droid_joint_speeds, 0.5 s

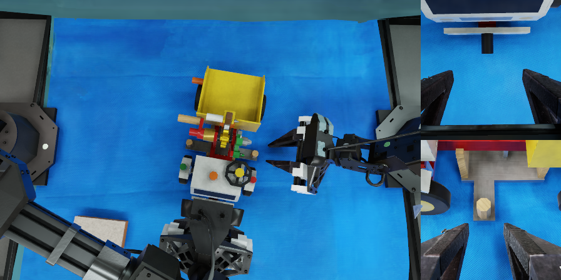R joints 15 -1 63 43 -30 -24, -23 -120 46, 13 78 -61, 99 -16 1, 31. L joints -31 36 -20 27 86 -116, -167 15 83, 48 -10 -87, -17 -99 2, 62. Camera -136 20 657, 23 -1 -97, 1 -100 1

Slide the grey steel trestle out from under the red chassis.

[0.00, 0.00, 0.00, 0.00, 0.00, 0.00, 0.52, 0.01, 0.00, 0.02, 0.00, -0.02, 0.00, 0.00]
